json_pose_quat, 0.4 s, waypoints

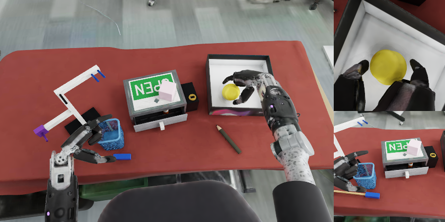R 518 -322 37, 14 30 -94, 95 22 21, 77, tips 20 -11 140, 24 89 145, 4 36 88, -12 31 84, -31 31 83. L 346 119 174, -8 -100 5, 89 -5 45, 103, tips 10 -22 135, 11 109 141, 15 37 84, 30 31 80, 47 27 75. Camera 98 -6 766, 46 -7 -89, -16 -99 -1
{"right": {"position": [0.518, -0.322, 0.037], "rotation": [0.037, -0.604, -0.779, -0.164], "gripper": 0.077, "thumb": [0.020, -0.011, 0.140], "index": [0.024, 0.089, 0.145], "middle": [0.004, 0.036, 0.088], "ring": [-0.012, 0.031, 0.084], "little": [-0.031, 0.031, 0.083]}, "left": {"position": [0.346, 0.119, 0.174], "rotation": [0.601, 0.601, 0.337, -0.405], "gripper": 0.103, "thumb": [0.010, -0.022, 0.135], "index": [0.011, 0.109, 0.141], "middle": [0.015, 0.037, 0.084], "ring": [0.030, 0.031, 0.080], "little": [0.047, 0.027, 0.075]}}

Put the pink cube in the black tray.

{"right": {"position": [0.519, -0.354, 0.074], "rotation": [-0.016, -0.570, -0.818, -0.072], "gripper": 0.084, "thumb": [0.020, -0.010, 0.140], "index": [0.024, 0.088, 0.145]}}
